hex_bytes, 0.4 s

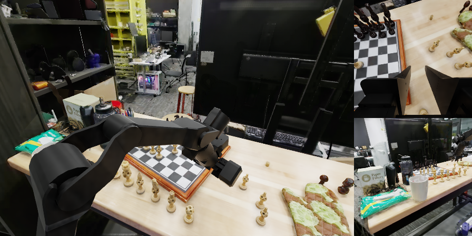R 141 416 422, 42 82 39, 69 0 -72, 31. Camera 524, 2 48 88, 100 -4 0

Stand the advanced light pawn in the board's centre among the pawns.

8172847FD964805609A41
